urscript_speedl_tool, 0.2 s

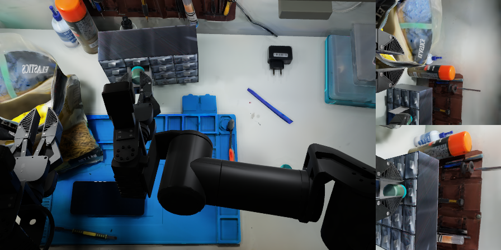R -127 728 334, -10 47 88, 99 -1 12, 25. L -287 658 229, -7 38 92, 100 0 8, 24. Camera 867, -3 95 30, 100 3 0

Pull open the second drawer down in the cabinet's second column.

speedl(in_tool([0.000, -0.003, 0.017, 0.02, 0.17, 0.03]), a=5) # right
rq_move(220) # right
speedl(in_tool([0.000, 0.000, 0.000, 0.00, 0.00, 0.00]), a=5) # left
rq_move(198) # left
